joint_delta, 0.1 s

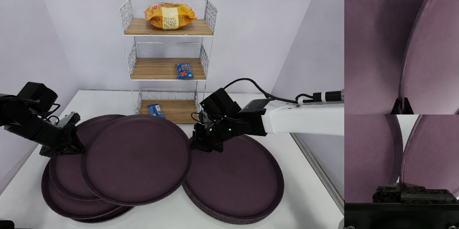R joints 46 100 69 -25 -8 50, 285 -64 123, 26 50 -83, -5 86 51, 5. L joints -10 72 50 -50 25 -22, 243 284 145, 20 -45 -87, 8 -88 48, 5. Camera -84 5 589, 75 0 -66, 1 -100 1

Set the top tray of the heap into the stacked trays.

R467405443496502480495 L429533541542480429495
